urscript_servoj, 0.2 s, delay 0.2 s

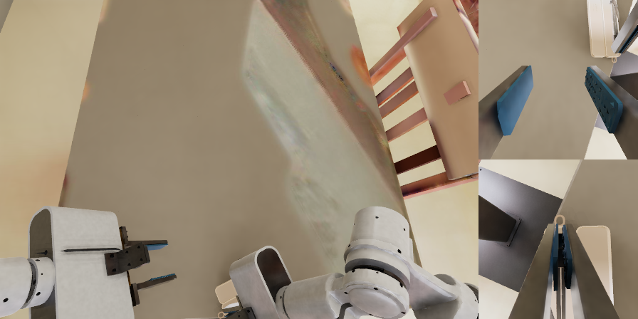R joints -33 92 23 -62 75 77 -60, 342 20 30, -19 45 -87, 92 39 0, 3. L joints -128 -84 138 -105 -48 95 4, 438 132 125, 7 -47 -88, -94 -33 11, 47. Camera 444 18 580, 36 -4 -93, -4 -100 3
servoj([-0.5810, 1.6032, 0.4013, -1.0757, 1.3115, 1.3372, -1.0429]) # right
rq_move(247) # right
servoj([-2.2383, -1.4605, 2.4064, -1.8319, -0.8306, 1.6656, 0.0745]) # left
rq_move(126) # left

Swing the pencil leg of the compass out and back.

servoj([-0.5797, 1.3941, 0.5074, -1.3165, 1.3833, 1.2751, -0.8292]) # right
rq_move(255) # right
servoj([-2.3199, -1.5622, 2.6250, -1.7328, -0.5540, 1.5291, 0.2827]) # left
rq_move(162) # left
